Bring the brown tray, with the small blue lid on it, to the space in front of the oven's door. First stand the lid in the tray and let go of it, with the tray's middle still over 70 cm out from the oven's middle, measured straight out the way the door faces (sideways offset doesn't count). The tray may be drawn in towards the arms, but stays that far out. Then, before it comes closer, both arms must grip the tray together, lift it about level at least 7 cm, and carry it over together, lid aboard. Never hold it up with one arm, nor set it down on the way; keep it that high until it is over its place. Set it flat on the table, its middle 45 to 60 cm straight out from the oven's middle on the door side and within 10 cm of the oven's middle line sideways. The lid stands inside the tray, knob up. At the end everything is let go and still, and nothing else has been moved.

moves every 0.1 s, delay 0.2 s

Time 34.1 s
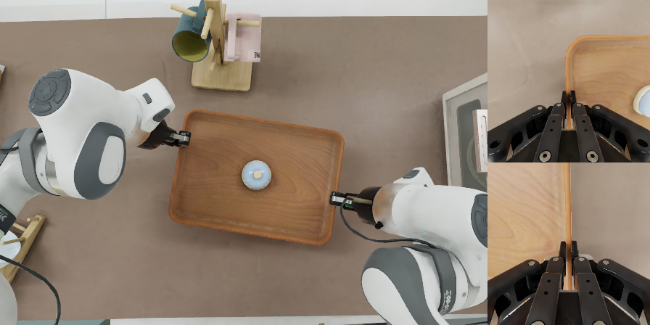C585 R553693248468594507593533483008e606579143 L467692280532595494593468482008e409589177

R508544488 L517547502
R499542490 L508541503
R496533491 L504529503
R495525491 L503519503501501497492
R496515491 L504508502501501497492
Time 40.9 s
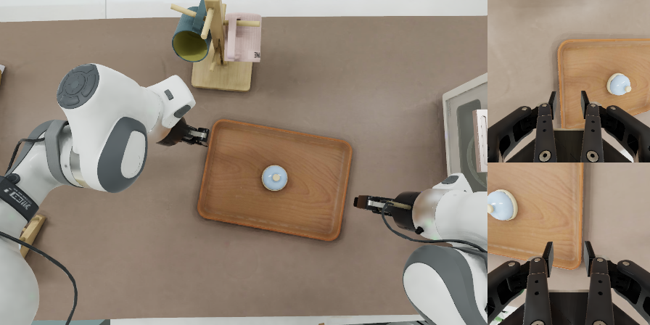C585 R567692245466594507592534481038e610579136 L474693281533594493592466481038e411591180

hold
hold
hold
hold
hold
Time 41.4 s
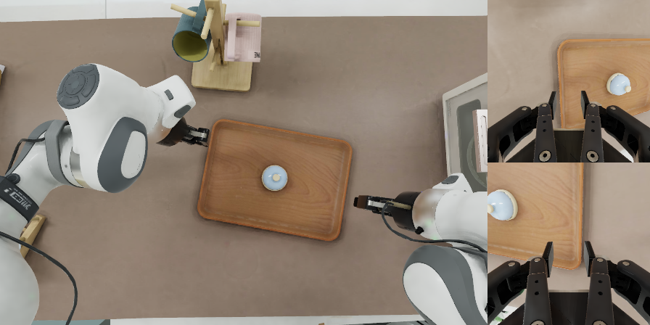C585 R567692245466594507592534481038e610579136 L474693281533594493592466481038e411591180

hold
hold
hold
hold
hold
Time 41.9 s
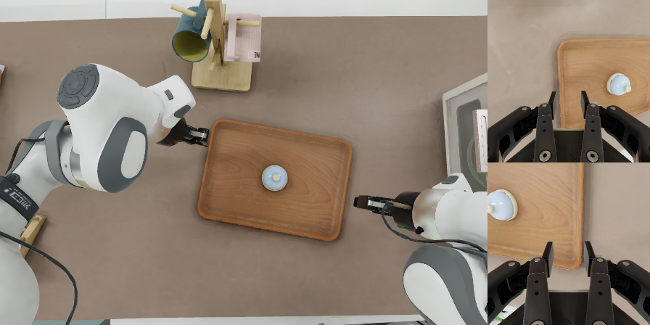C585 R567692245466594507592534481038e610579136 L474693281533594493592466481038e411591180

done
